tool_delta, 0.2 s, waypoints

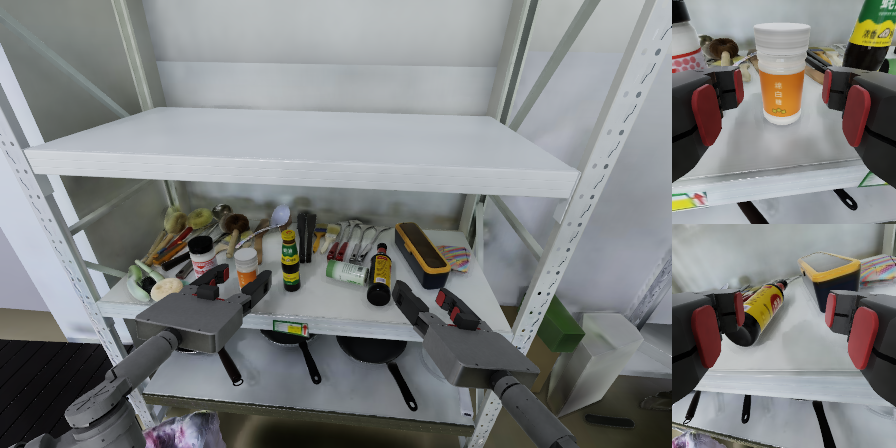R 220 551 611, -21 20 96, 94 31 14, 106. L -242 559 686, 21 25 94, 97 5 -23, 106. Base. Camera 623, 1 50 87, 100 -1 0

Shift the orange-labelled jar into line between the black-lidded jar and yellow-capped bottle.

R500500500500501499500 L500500516501501500500 B500500500
